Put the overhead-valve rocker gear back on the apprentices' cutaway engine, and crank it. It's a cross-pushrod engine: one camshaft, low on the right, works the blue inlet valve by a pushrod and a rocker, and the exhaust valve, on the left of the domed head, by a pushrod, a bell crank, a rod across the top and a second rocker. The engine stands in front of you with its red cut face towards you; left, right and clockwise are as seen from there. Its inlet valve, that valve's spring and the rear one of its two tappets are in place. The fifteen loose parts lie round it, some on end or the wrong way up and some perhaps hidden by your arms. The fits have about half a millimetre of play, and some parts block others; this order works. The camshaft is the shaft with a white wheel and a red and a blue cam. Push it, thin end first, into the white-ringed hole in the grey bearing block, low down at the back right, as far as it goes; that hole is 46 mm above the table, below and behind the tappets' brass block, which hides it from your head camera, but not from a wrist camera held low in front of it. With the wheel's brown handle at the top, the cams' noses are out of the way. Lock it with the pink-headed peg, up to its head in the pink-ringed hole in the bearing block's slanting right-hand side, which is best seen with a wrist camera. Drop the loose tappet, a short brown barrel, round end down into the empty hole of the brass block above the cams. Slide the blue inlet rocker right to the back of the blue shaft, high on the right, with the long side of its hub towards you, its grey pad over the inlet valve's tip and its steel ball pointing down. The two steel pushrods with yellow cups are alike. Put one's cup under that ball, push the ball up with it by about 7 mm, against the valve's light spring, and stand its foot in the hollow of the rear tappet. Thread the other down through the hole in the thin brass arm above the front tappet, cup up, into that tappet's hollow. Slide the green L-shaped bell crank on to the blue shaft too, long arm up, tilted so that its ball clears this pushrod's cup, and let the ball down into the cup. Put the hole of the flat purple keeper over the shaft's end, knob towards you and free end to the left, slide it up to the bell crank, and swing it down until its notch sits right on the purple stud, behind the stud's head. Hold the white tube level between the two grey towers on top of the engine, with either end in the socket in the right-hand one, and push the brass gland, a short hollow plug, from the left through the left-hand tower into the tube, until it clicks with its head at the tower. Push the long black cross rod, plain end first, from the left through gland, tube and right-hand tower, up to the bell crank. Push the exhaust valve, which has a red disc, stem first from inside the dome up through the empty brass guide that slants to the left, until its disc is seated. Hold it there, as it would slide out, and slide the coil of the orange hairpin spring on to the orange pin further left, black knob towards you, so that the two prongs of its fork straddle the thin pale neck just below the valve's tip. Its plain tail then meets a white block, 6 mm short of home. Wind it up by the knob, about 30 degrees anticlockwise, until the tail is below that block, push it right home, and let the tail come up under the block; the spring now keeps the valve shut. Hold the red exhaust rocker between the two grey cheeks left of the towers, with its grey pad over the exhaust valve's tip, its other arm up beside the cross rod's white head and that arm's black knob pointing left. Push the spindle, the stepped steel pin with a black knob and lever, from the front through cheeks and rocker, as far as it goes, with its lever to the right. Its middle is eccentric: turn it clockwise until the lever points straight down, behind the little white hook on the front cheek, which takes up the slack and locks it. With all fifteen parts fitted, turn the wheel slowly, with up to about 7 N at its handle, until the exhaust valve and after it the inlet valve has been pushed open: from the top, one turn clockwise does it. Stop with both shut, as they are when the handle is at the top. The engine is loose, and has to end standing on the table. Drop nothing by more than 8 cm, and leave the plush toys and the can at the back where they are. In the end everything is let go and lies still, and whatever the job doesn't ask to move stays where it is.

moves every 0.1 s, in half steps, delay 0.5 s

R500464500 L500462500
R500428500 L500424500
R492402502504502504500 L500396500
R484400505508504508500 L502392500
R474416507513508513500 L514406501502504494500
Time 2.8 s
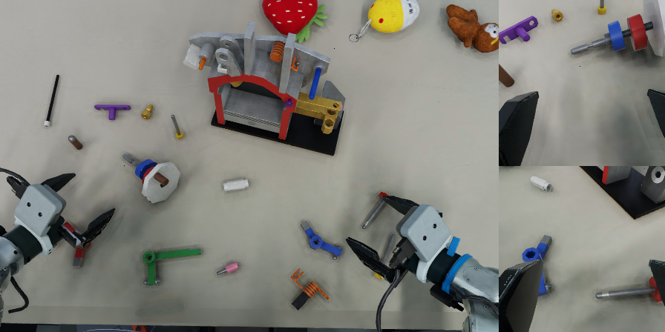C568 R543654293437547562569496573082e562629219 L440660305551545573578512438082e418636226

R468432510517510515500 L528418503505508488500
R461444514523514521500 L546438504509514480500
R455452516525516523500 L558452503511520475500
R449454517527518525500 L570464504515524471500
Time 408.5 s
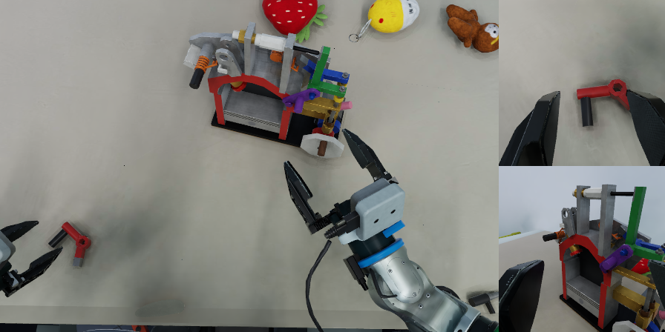C568 R520618306452489587588496548081e572609237 L426655286550557565573512433050e407603219

L477514479488494499500
L479514477486494499500
L479514477486494501500
L483510483490496500500
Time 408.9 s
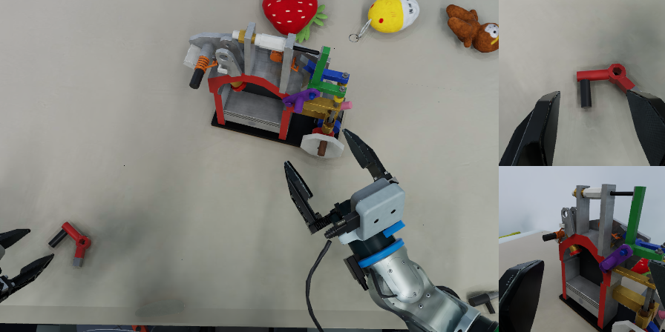C568 R520618307452489587588496548081e572609237 L423656284550561562575506434050e407602219

L487508487494498502500
L489508489
L489508489
L489508489
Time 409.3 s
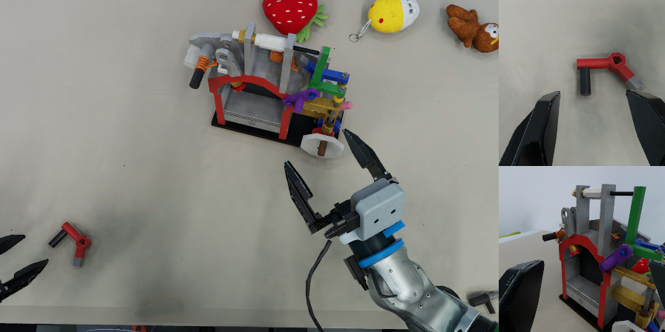C568 R520618307452489587588496548081e572609237 L422657282550563560576502435050e407601219

L491506488
L494506490
L496504494
hold
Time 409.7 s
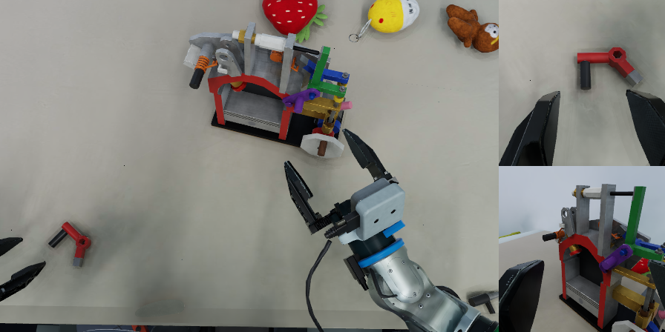C568 R520618307452489587588496548081e572609237 L421658281549564559577500436050e407601219

hold
hold
L509514512500500498480
L515526521500500498480
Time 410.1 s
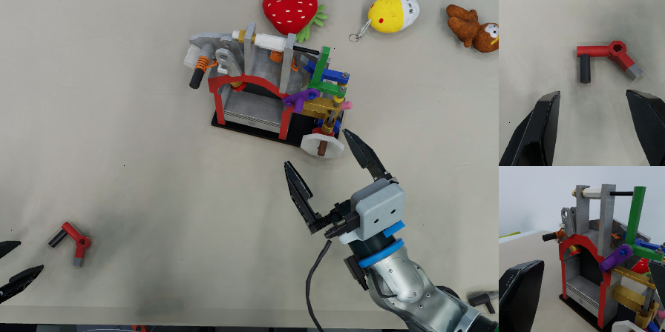C568 R520618307452489587588496548081e572609237 L420658280549565558577500436050e407601219

L515530521498500498488
L513530515
L511526511
L511522511
L508518508
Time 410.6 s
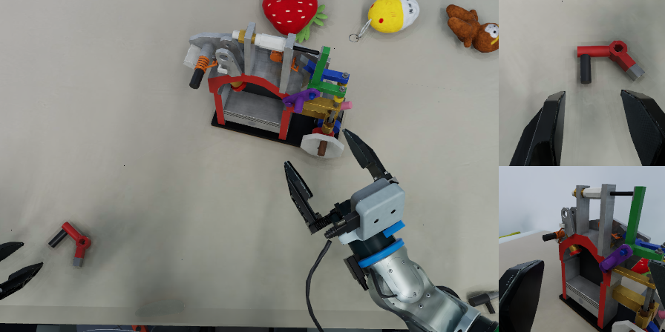C568 R520618307452489587588496548081e572609237 L421660282550564558576500435032e407602220

L508516508
L508514508
L508514510
L508514510
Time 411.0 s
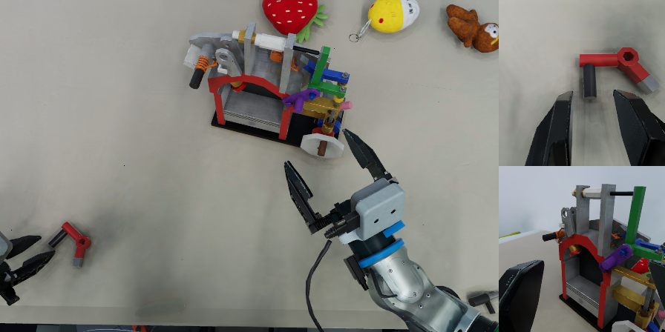C568 R520618307452489587588496548081e572609237 L423664285550564558576499435030e406605223

L506510506
L504506500498502500471
L502502500498502500471
L502502500498502500485
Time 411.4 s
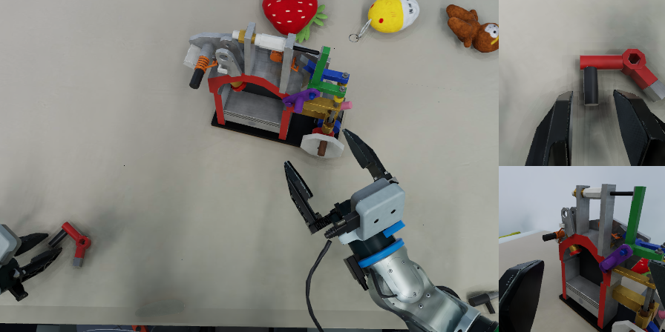C568 R520618307452489587588496548081e572609237 L425666287550564558577498436030e406607225

L502502500498500502491
L502502500500500502491
L502500500500502500491
hold
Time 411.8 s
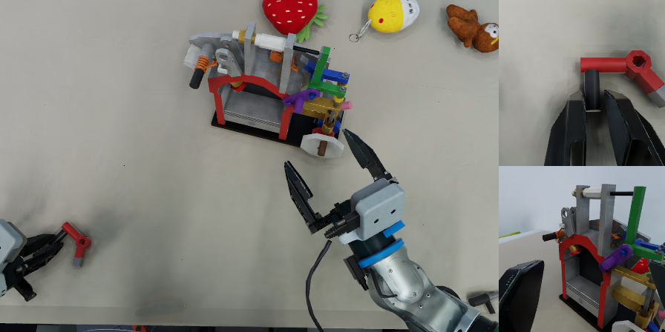C568 R520618307452489587588496548081e572609237 L425667287550564558577498436010e406608226

hold
hold
hold
L498474498
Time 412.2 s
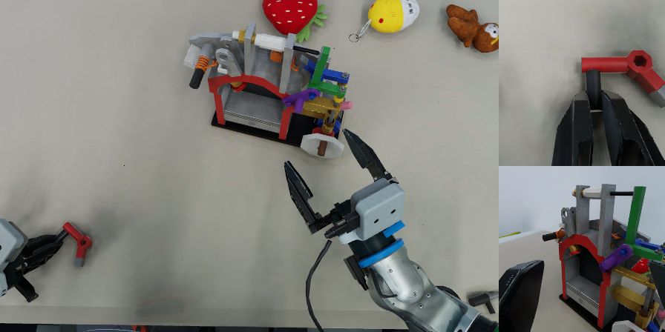C568 R520618307452489587588496548081e572609237 L425667287550564558577498436010e406608226

L496448496504502502491
L503436516516508503491
L512430545532514504491
L515442555540518508491
L517452553541520510491
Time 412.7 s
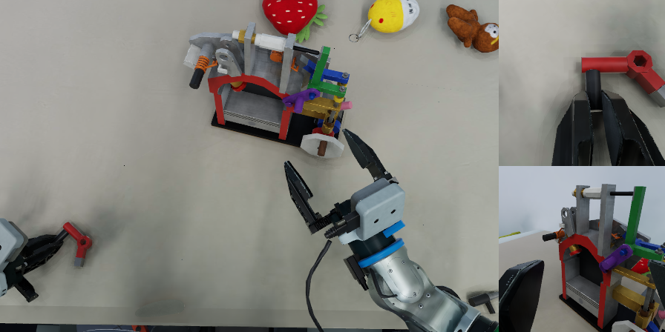C568 R520618307452489587588496548081e572609237 L425667286549566557577498436010e406607226

L517456555543522512491
L517462551541520512491
L516462549541520514491
L516464547539520514491
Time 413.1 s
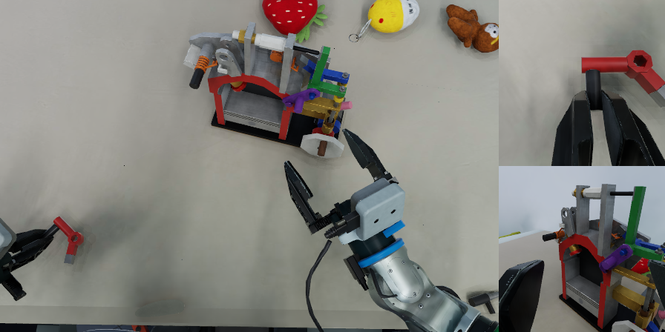C568 R520618307452489587588496548081e572609237 L425659289550562560573506432011e406603225

L518464547537520512491
L520462545537520512491
L524462543537520512491
L526462541535520512491
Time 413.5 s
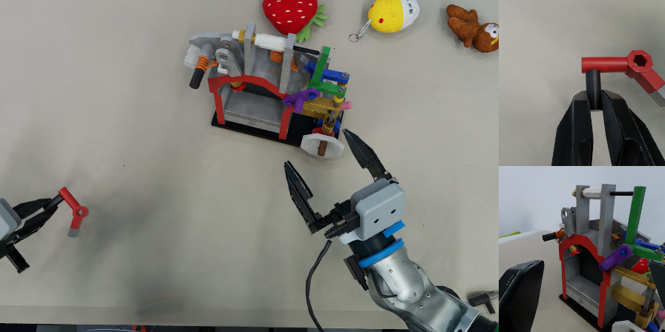C568 R520618307452489587588496548081e572609237 L428651299555550567563529428011e405606229

L532458542537520512491
L538456542537520512491
L540458536533518512491
L535464528527516511491
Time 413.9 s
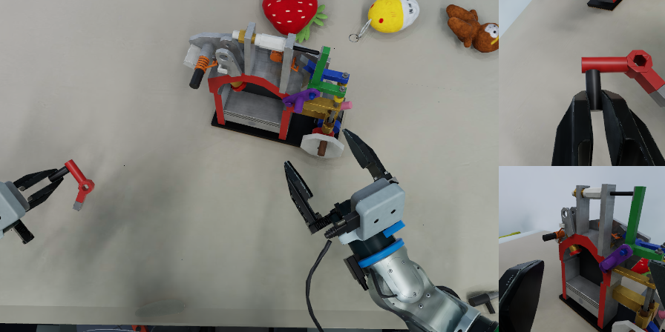C568 R520618307452489587588496548081e572609237 L433643309561536571549553431011e406611236

L533466524522514509491
L533462526524512507491
L552446533530516508491
L568432541537520510491
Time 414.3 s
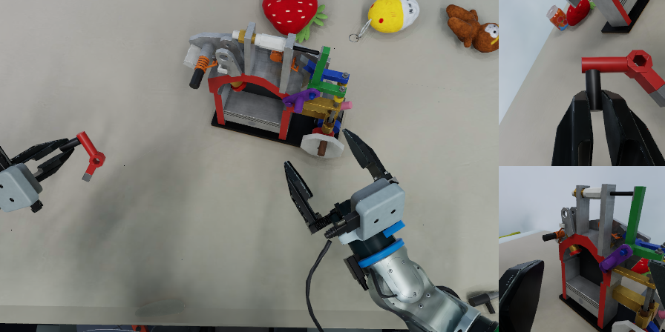C568 R520618307452489587588496548081e572609237 L439636317567525570537571439011e407615242

L578422544541522512491
L578428542539520514491
L578428542539520514491
L580426542539520516491
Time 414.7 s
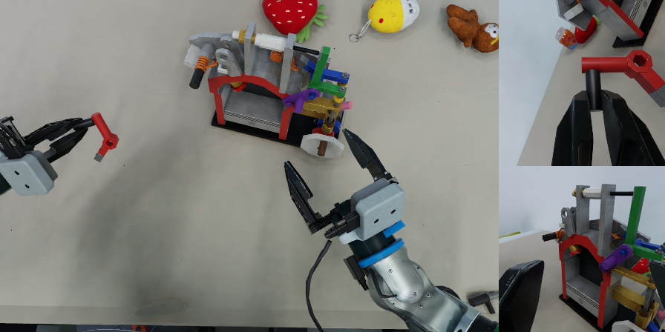C568 R520618307452489587588496548081e572609237 L446630322571519567528581448011e410618249

L580426542539522516491
L578428540539522516491
L576434538537520514491
L572440536535518514491
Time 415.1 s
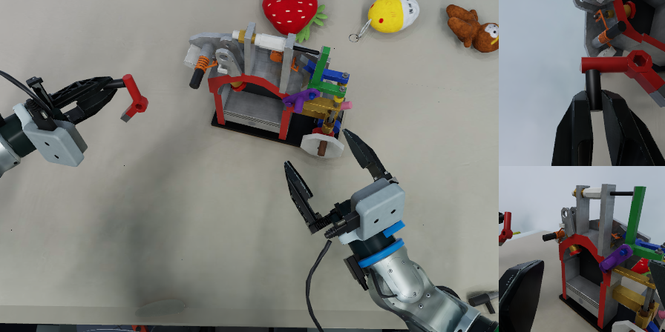C568 R520618307452489587588496548081e572609237 L460616330579508561516593467011e416619261

L551466521524512509491
L528492507512508505491
L520502497506506502491
L524490495508506500491
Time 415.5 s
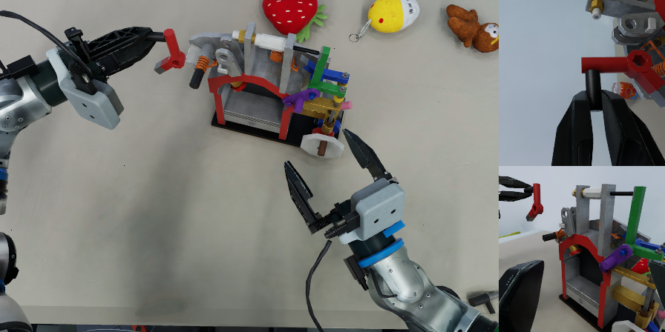C568 R520618307452489587588496548081e572609237 L473604337585502553506599486011e426616274

L526484493510506498491
L522480493510506498491
L518478493508504498491
L512476493506504498491
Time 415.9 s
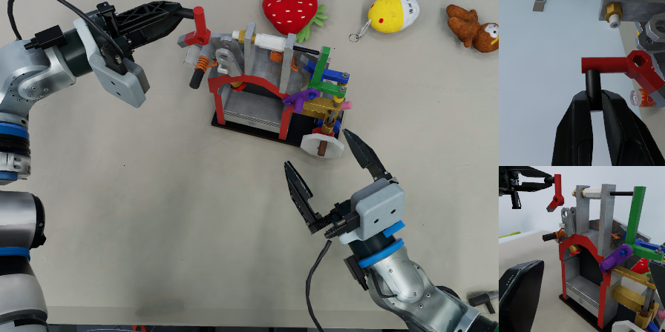C568 R520618307452489587588496548081e572609237 L480601342588502548500600496011e435609281

L512472493506504498491
L510472494506504496491
L510470494508504496491
L508478494506504496491
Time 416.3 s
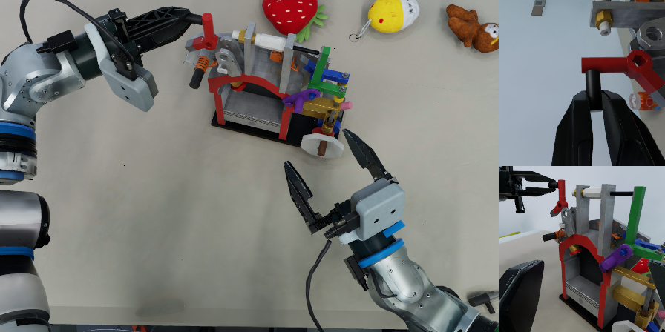C568 R520618307452489587588496548081e572609237 L483603342588503547498600497011e436610282

L506484496
L504492498
L502496500
hold
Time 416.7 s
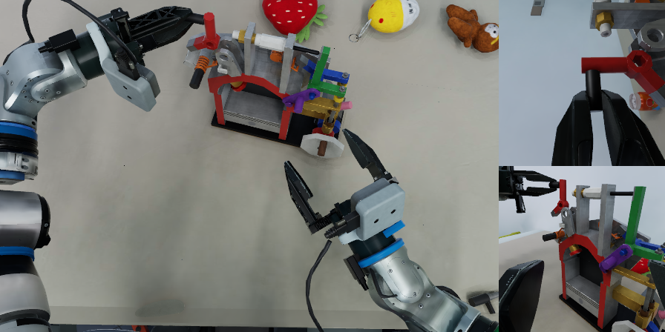C568 R520618307452489587588496548081e572609237 L483602341589502546498600498011e436610282

hold
hold
hold
L502504502
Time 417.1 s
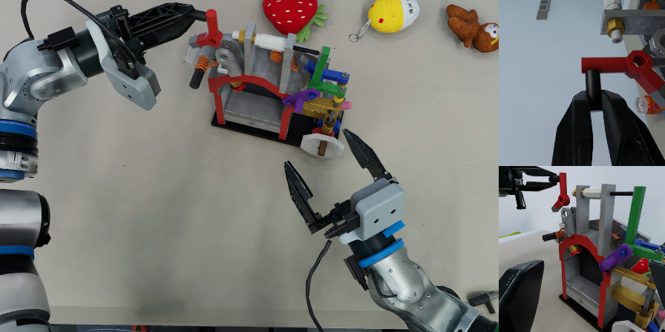C568 R520618307452489587588496548081e572609237 L484600341589500545500600500011e436609282

L504508502500502504491
L502508502
L500508502
L500508500
L502504500
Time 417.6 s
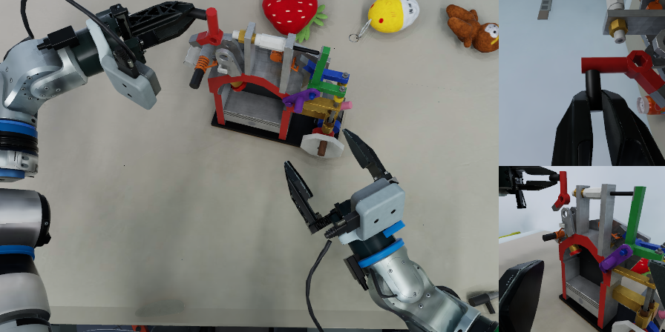C568 R520618307452489587588496548081e572609237 L484600341589500545500600500011e436609282

hold
L500504500
L500504500
hold
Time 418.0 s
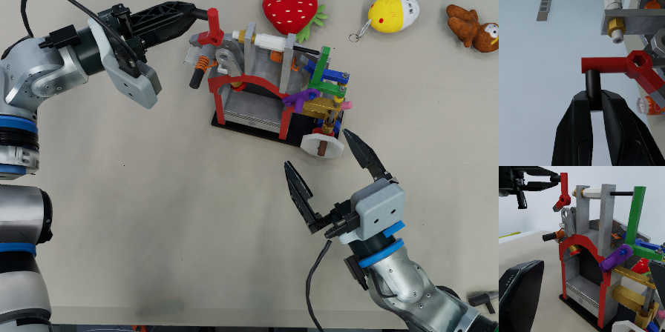C568 R520618307452489587588496548081e572609237 L484600341590500545499600500011e437608283

hold
hold
hold
hold
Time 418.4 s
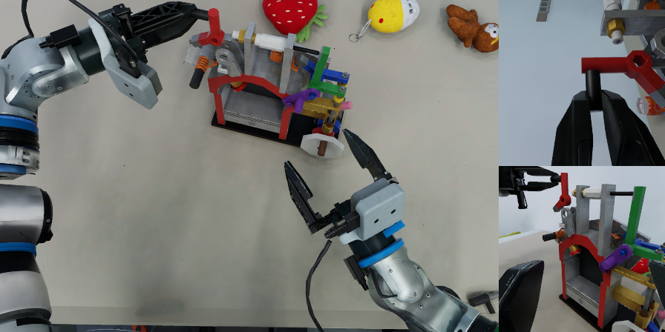C568 R520618307452489587588496548081e572609237 L485600341590501544499600501011e437608283

L498502502
L500504502498500498491
L502506502
L506504500
L506506498
L506508498
L508508498
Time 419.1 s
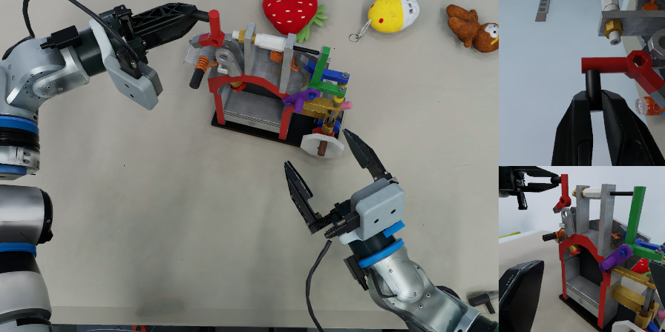C568 R520618307452489587588496548081e572609237 L484601341589501545499600500011e437608283

L508504498
L506502498
L504500500
L502498500
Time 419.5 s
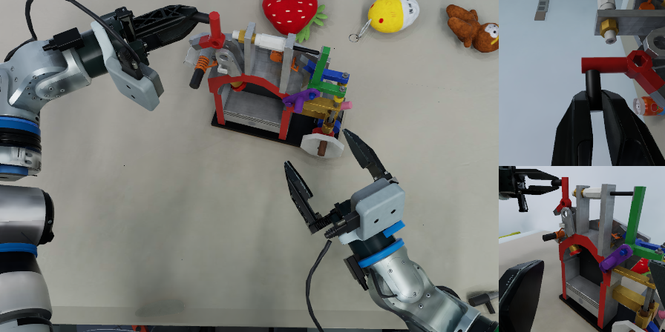C568 R520618307452489587588496548081e572609237 L485603341589501545499600499011e437609282

hold
L504496498
L502496500
hold
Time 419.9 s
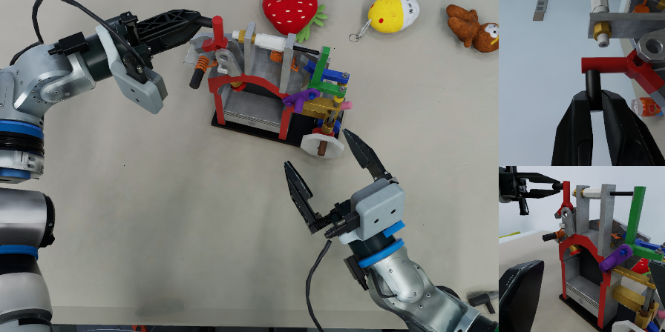C568 R520618307452489587588496548081e572609237 L486604341589501545499600499011e437610282

hold
hold
hold
hold
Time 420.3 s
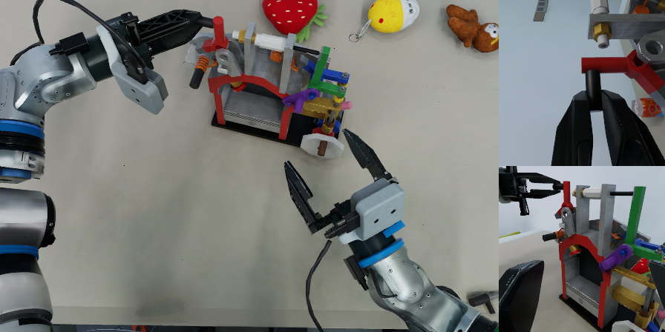C568 R520618307452489587588496548081e572609237 L486603341590501544499600499011e437610282

L504502498
L506506498
L506508498
L506508498
L506510498
L506508498
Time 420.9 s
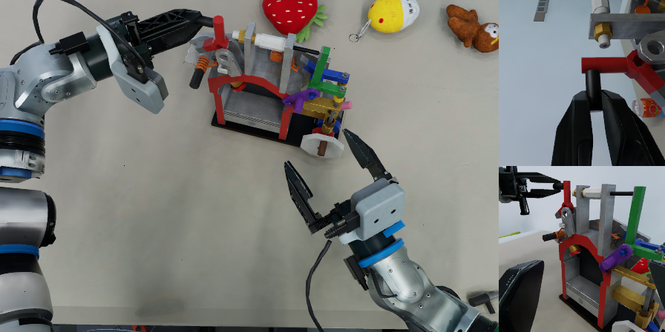C568 R520618307452489587588496548081e572609237 L486603341590501544499600499011e437610282

L504506498
L502504498
hold
hold
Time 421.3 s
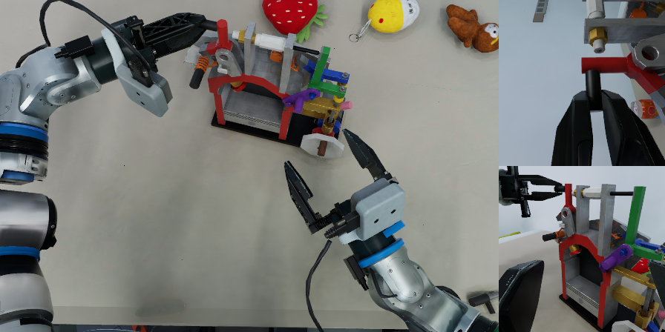C568 R520618307452489587588496548081e572609237 L487605341590501544499600499011e437611282

hold
hold
R508504498495492486492
R516508495489486473492
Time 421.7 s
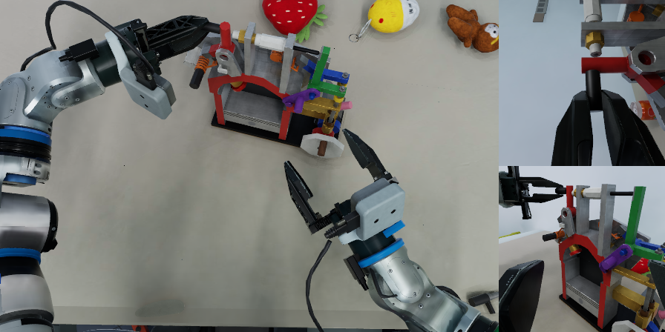C568 R520618307452489587588496548081e572609237 L488605340590501544499600500011e437612282

R524510495484484465489
R524510497484482467493
R526510497484482467491
R528510497484484465494
R528508497484484465491
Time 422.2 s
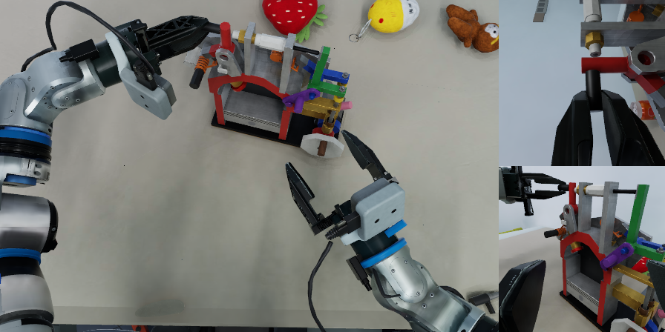C568 R521619306448496585585490552074e572603236 L488606340589501545499600500011e437613282

R530510499484484465494
R534512498484484465491
R534512496484484463493
R536512494484486463495
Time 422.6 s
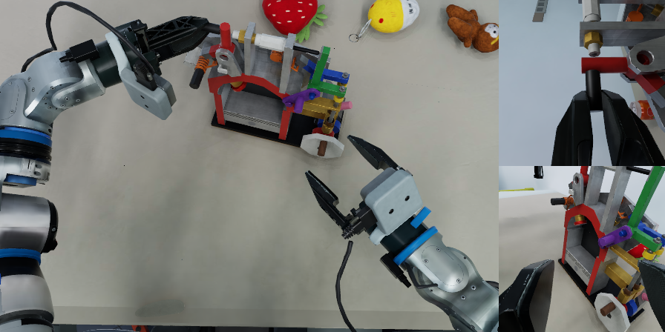C568 R525621304440515579576479562064e570590235 L488606340589501545499600499011e437613282

R538514492484486463500
R542514490486488465500e498496490
R544516490488486465500e501504488
R551524483484486461500
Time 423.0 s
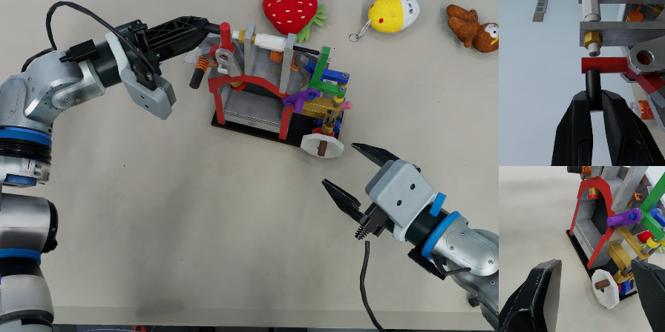C568 R528623302436536568561470574053e566581235 L488606340589501545499600499011e437613281

R559534475480486459500
R551522479486488465500
R545518484491490470500e505508490
R541516484493492474500e507512490
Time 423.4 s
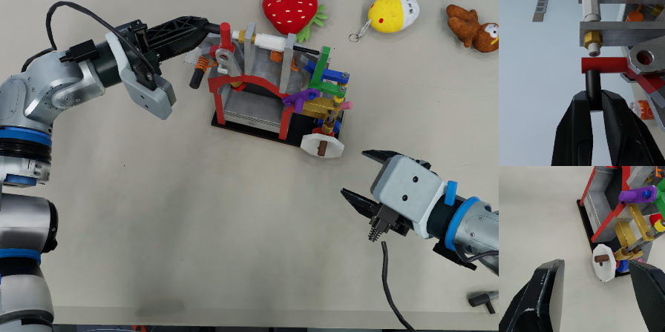C568 R533625300439555557545465582050e564577234 L488606340589501545499600499011e437613281

R543518484491494474500
R547526478487496475500
R545522480491494476500
R545520480493494476500
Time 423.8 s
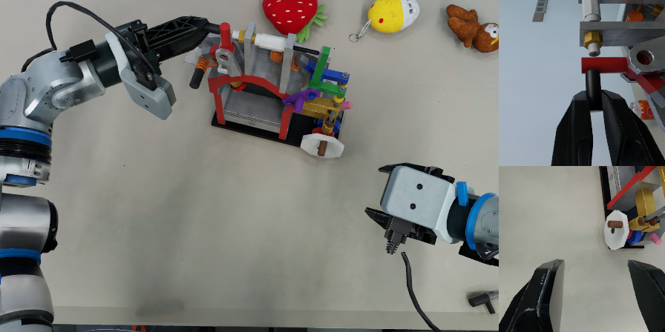C568 R541630295448573544527466590050e564577233 L488606340589501545499600499011e437613281

R543518478493492478500e503506490
R553524469491490472500e503508488
R564534461488490469500
R558536461487494473500
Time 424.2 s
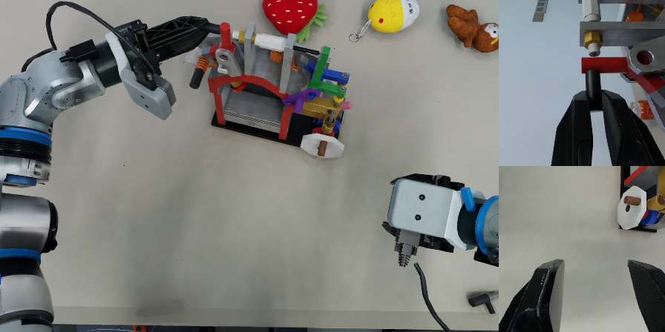C568 R545633292455581537518468593050e564578231 L488606340589501545499600499011e437613281

R558530463489492473500
R562532461488488469500
R556526467491490472500
R558526465491490472500
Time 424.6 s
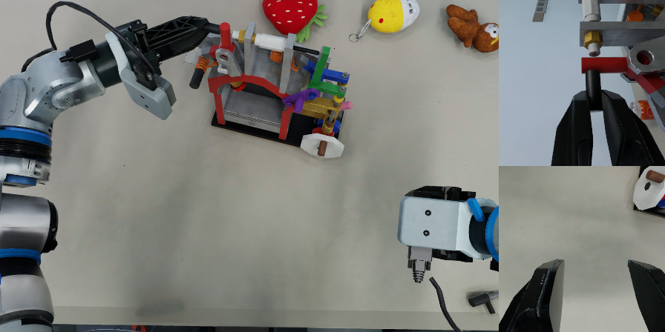C568 R552636287464588531507470595050e564579230 L488606340589501545499600499011e437613281

R564530461490490468500e501506490
R556526465491492472500e503506490
R554528463491492472500
R552532459487492475500
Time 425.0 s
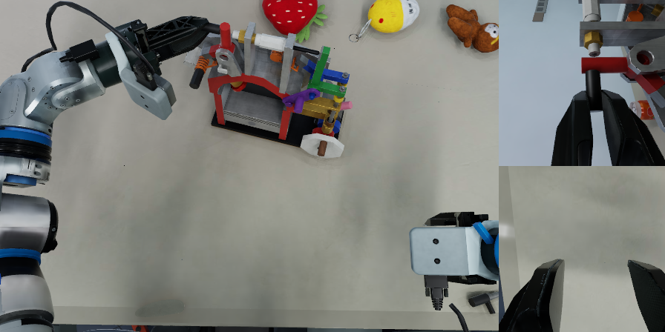C568 R561643279479596520493479597050e564578229 L488606340589501545499600499011e437613281

R552528463489492475500
R537516476493496482500
R533514480495496484500
R531514480495498484500
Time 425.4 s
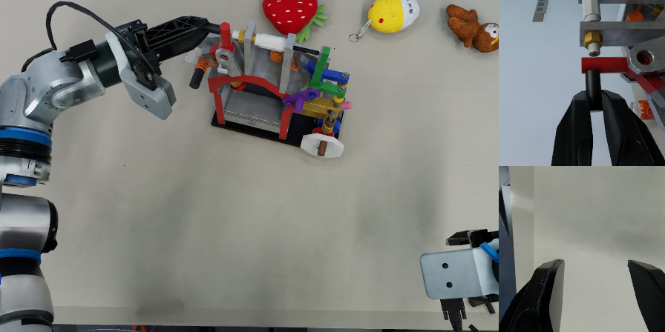C568 R569647274491598515484484597050e564578228 L488606340589501545499600499011e437613281

R533514480495498484500
R529510483495498486500
R527508485495498488500
R523508487496500490500e504508492
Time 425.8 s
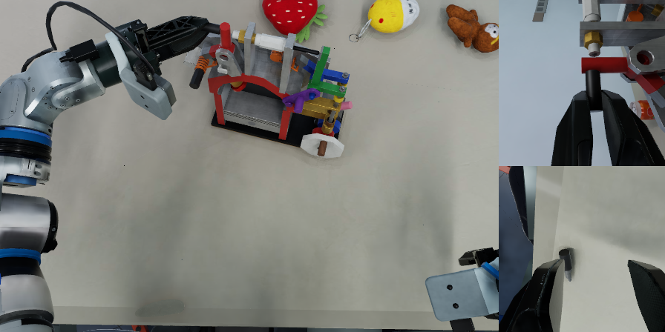C568 R575651269502600509477492597050e564578229 L488606340589501545499600499011e437613281

R523508487498500490500e504510492
R521510485496500490500
R521512479494500492500
R517506489498502494500
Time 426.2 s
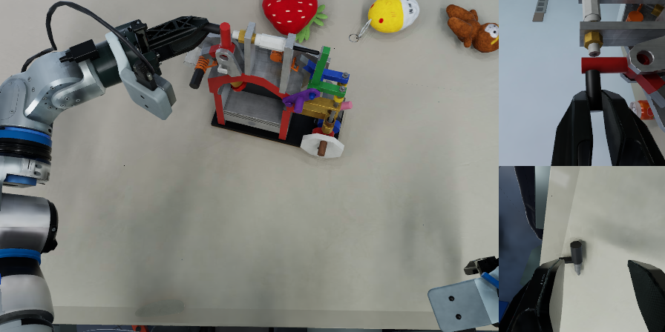C568 R578653266509599506473496596050e564579229 L488606340589501545499600499011e437613281

R512504491
R510502496
R510500496
R510500496
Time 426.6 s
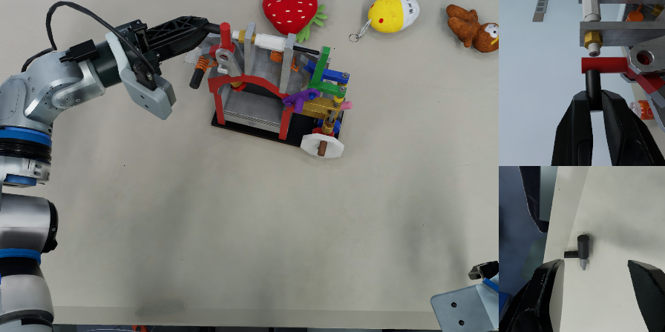C568 R581654265514599506471499596050e565580228 L488606340589501545499600499011e437613281

R510500496
R510500498
R506500498
hold
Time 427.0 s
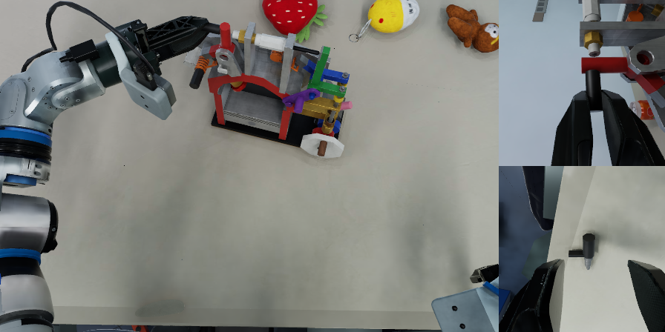C568 R581655264514599505471499596050e565580228 L488606340589501545499600499011e437613281

hold
hold
hold
R506520502498498500480
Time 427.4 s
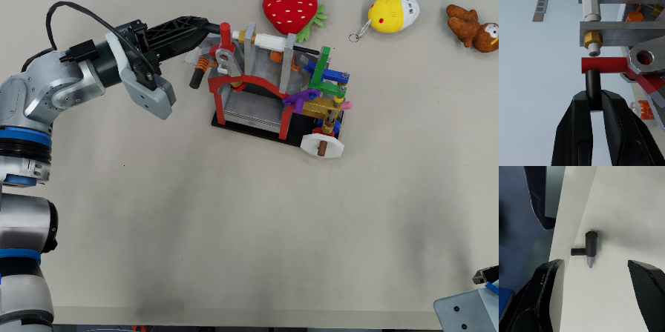C568 R582655264515599505472500596050e565580228 L488606340589501545499600499011e437613281

R510536503498498502480
R514538505500500500489
R514530503
R510526503
R508524504
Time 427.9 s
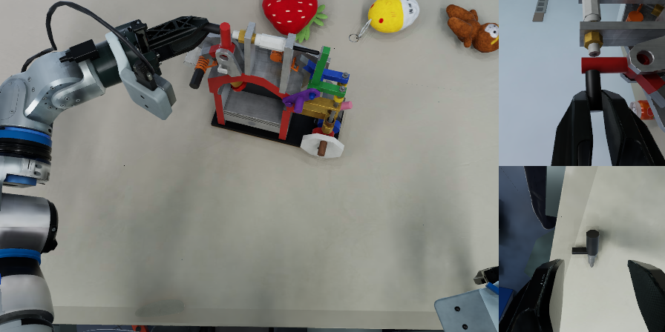C568 R582655264515599505472500596046e565580228 L488606340589501545499600499011e437613281

R506520502
R506516502
R504516502
R504518502
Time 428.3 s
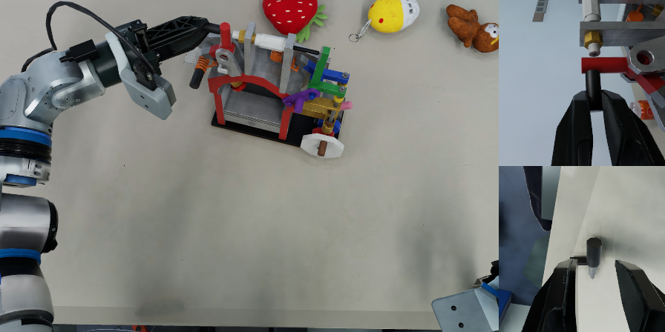C568 R584662264514599504471500596030e567584231 L488606340589501545499600499011e437613281

R504518502
R502512502
R502504502500498500469
R500502500500498500469
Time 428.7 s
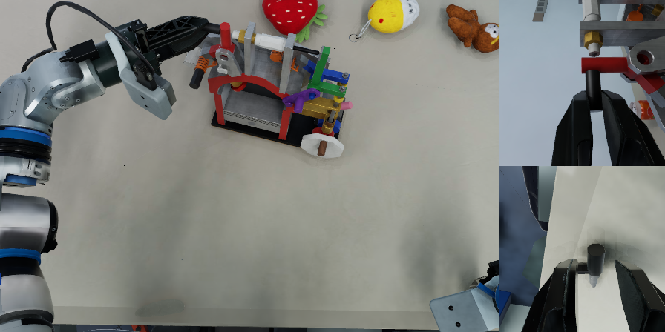C568 R585665265515599504471500596030e569586232 L488606340589501545499600499011e437613281

R498502500500500502484
R498502500500500502488
R498502502500500502488
R498502502500500500488
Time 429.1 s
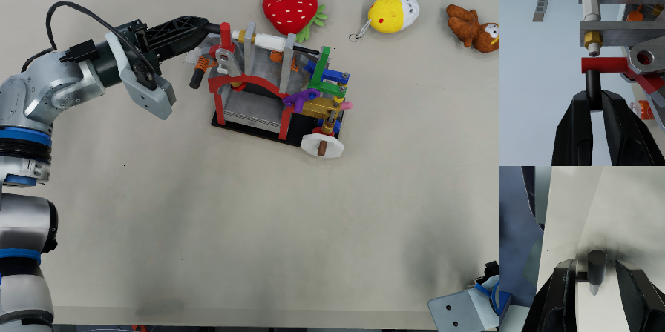C568 R585667265515599504471500596016e569587233 L488606340589501545499600499011e437613281

hold
R496502500
R496502500
R496502500
